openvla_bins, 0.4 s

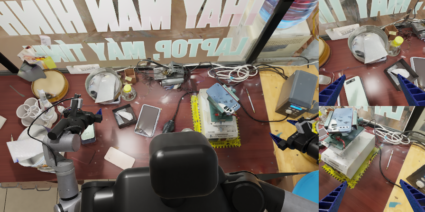R 529 94 1070, -45 -41 79, 83 -53 19, 103. L -328 10 1144, 13 -50 86, 99 14 -7, 103. Camera 1287, -1 -36 -93

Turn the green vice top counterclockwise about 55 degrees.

114 122 129 118 122 121 255 128 128 128 128 128 128 255
